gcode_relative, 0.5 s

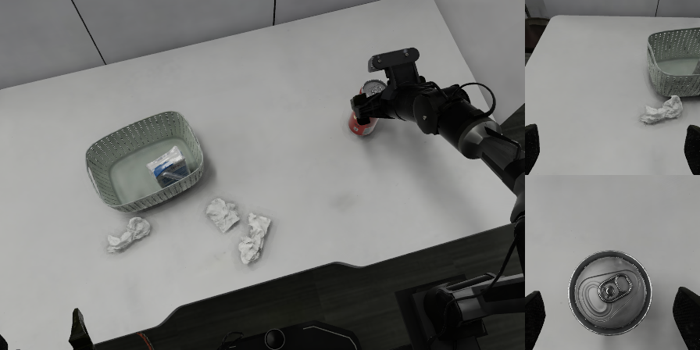R 391 -287 148, 58 5 -82, 8 -100 0, 88. L 106 328 248, 83 10 -55, 10 -99 -3, 100. Camera 20 31 933, 33 -8 -94, -24 -97 0

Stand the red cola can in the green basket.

T1 G91 G1 X3.7 Y0.7 Z-7.9 A0.1 B0.3 C0.2 S15.7
